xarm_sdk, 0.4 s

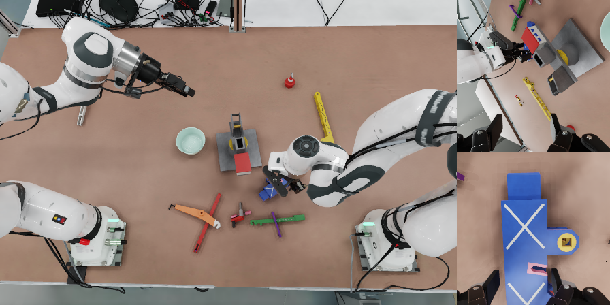R 181 -185 14, 1 0 -100, 82 57 1, 68. L 374 162 335, -15 -78 -61, 49 47 -73, 62. Camera -124 9 1060, 38 3 -93, 2 -100 -3
right.set_servo_cartesian([181.3, -184.9, 14.0, 179.3, 0.2, 125.1])
right.set_gripper_position(651)
left.set_servo_cartesian([373.8, 161.5, 334.8, -129.7, 18.1, 154.5])
left.set_gripper_position(590)

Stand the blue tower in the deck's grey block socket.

right.set_servo_cartesian([182.1, -181.5, 11.0, 179.5, 0.0, 125.1])
right.set_gripper_position(101)
left.set_servo_cartesian([373.6, 161.3, 334.8, -129.7, 18.1, 154.4])
left.set_gripper_position(594)
